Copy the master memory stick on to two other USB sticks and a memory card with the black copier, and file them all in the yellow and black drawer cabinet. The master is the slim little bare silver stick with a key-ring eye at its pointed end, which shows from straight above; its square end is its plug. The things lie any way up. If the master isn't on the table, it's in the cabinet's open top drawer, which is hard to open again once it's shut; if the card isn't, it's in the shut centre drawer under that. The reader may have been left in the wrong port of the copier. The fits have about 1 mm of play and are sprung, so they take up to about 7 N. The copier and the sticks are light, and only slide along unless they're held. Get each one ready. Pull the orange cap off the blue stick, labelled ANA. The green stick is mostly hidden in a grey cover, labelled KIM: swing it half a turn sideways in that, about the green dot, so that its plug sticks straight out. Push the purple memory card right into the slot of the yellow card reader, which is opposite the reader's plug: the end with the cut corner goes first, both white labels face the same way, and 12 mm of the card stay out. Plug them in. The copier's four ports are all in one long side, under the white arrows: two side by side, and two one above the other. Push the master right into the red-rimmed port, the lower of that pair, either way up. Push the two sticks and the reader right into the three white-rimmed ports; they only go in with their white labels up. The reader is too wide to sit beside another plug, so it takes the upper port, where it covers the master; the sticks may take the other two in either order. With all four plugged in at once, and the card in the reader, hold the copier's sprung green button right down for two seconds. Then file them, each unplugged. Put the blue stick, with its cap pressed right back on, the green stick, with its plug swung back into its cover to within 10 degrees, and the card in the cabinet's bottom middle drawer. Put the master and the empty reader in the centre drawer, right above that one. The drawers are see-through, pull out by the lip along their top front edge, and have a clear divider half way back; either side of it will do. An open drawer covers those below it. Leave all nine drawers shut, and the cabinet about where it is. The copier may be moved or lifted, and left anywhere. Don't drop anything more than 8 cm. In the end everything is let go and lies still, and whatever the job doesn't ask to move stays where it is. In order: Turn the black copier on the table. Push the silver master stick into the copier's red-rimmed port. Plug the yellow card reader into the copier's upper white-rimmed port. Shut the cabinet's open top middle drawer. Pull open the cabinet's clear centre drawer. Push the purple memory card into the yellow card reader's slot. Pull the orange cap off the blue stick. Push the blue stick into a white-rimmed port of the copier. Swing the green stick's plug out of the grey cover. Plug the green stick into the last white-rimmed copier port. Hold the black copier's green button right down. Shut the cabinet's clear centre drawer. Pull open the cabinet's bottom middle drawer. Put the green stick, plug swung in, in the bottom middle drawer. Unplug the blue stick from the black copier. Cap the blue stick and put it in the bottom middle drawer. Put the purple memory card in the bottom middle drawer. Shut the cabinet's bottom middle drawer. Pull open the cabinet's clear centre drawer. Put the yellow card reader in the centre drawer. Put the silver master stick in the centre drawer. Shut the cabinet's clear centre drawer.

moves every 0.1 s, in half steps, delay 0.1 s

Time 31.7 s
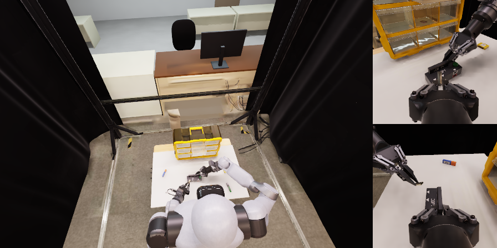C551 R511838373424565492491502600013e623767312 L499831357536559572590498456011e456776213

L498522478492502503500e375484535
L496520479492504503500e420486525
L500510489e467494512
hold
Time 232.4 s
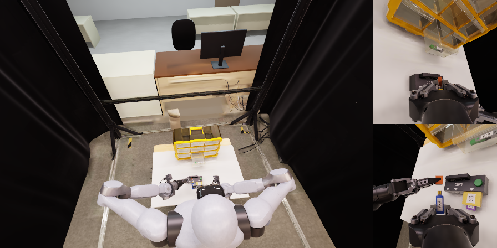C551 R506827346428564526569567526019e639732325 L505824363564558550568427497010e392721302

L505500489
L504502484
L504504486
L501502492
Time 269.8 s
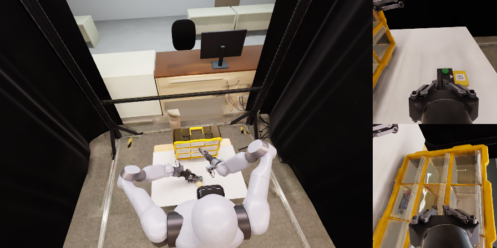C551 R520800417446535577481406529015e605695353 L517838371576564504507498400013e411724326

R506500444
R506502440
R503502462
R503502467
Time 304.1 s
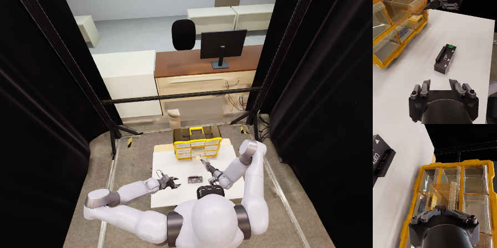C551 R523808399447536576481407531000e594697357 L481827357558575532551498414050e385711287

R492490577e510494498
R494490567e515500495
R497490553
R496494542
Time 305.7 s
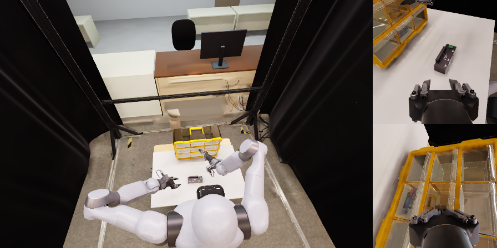C551 R520808422446536577481407530000e595696357 L481827357558575532551498414050e385711287

R498498504
R500496504
R500496504
R500496504
R498496504
R500496504
R501498503e510504498
R501498503
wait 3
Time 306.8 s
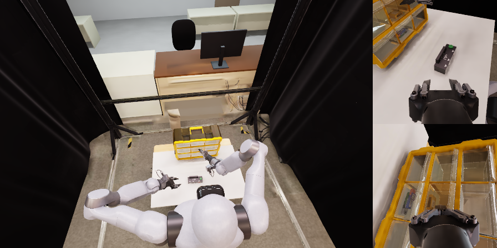C551 R520807422446535577481406530000e596697357 L481827357558575532551498414050e385711287

R503500471
R507500440
R503506441
R511506437496496500519
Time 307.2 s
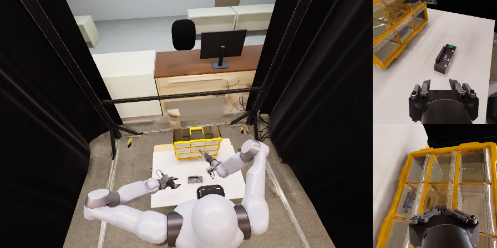C551 R521806417447534578481406528000e598697356 L481827357558575532551498414050e385711287

R522500431498498499519
R523504440496500498516e535502489
R527498444496498500540e541494485
R542488446496498500540
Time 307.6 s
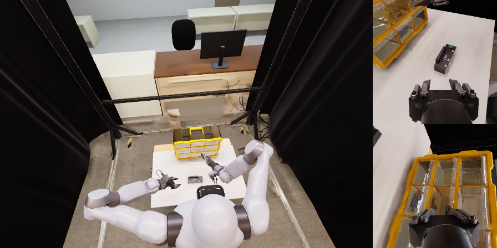C551 R525805408447534577481406528024e603696355 L481827357558575532551498414050e385711287

R547490444496500500531
R528492458497500501512
R522498462
R523494466
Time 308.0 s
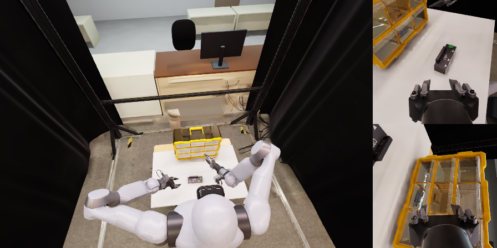C551 R533802400447534577481406528060e609693351 L481827357558575532551498414050e385711287

R525496467
R519496471
R513498475
R511500479
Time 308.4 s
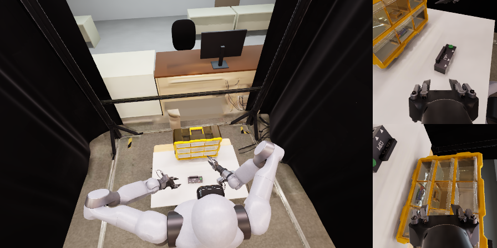C551 R538800396447534577481406528060e613691349 L481827357558575532551498414050e385711287

R508500480
R508500480e498488499
R508500480e496488498
R508502480
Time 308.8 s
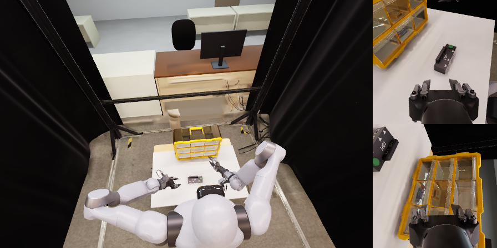C551 R540800394447534577481406528060e613690349 L481827357558575532551498414050e385711287

R502502484
R498502488
R498502490
R498504490
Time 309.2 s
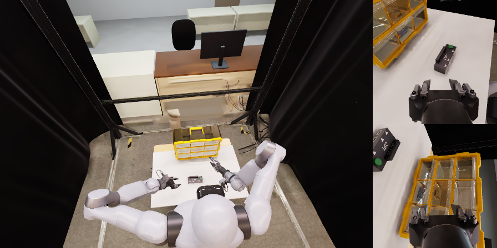C551 R541799393447534577481406528060e613690349 L481827357558575532551498414050e385711287

R496504490
R496504490
R499504491
R500502496
hold
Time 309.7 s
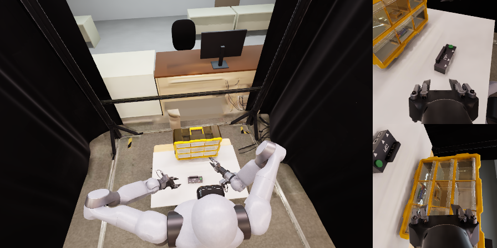C551 R541800392446535577481406529060e613689349 L481827357558575532551498414050e385711287

hold
hold
hold
hold
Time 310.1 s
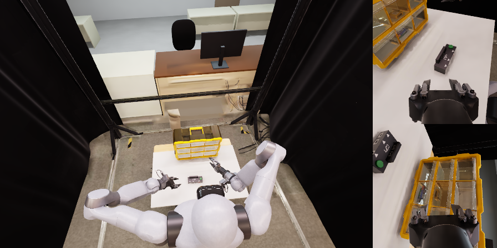C551 R541800392446535577481406529060e613689349 L481827357558575532551498414050e385711287

hold
hold
hold
hold
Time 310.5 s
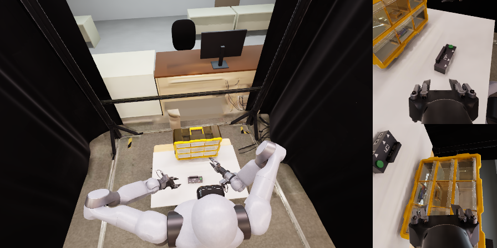C551 R541800392446535577481406529060e613689349 L481827357558575532551498414050e385711287

hold
hold
hold
hold
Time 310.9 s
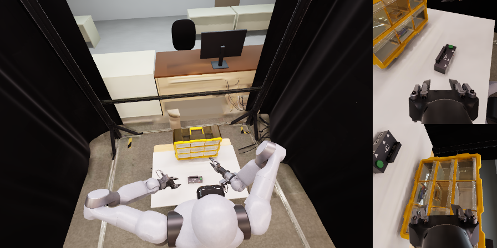C551 R541800392446535577481406529060e613689349 L481827357558575532551498414050e385711287

done
